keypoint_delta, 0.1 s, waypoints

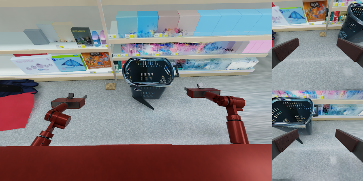R 407 692 489, 1 69 73, 100 -2 1, 94. L -413 723 439, -3 66 75, 100 3 1, 94. Base. Camera 1241, 0 83 56, 100 0 0

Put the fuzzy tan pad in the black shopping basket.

R500499500499500501499501501 L500500501 B511502483
